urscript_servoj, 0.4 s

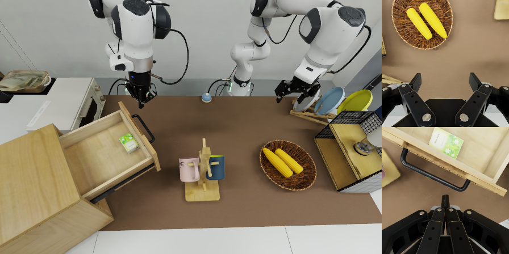R joints 8 7 13 -84 -11 93 53, 578 -209 354, 13 -13 -98, -50 -86 5, 1. L joints 2 4 -5 -86 -1 86 2, 564 385 351, -3 -4 -100, -1 -100 4, 87. Camera 1086 -48 901, -59 4 -81, 4 100 3
servoj([0.1384, 0.1230, 0.2236, -1.4706, -0.1900, 1.6241, 0.9200]) # right
rq_move(254) # right
servoj([0.0336, 0.0625, -0.0852, -1.5011, -0.0153, 1.5069, 0.0275]) # left
rq_move(2) # left

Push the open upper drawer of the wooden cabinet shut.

servoj([0.2147, 0.1787, 0.2395, -1.5231, -0.3025, 1.7142, 1.2784]) # right
rq_move(255) # right
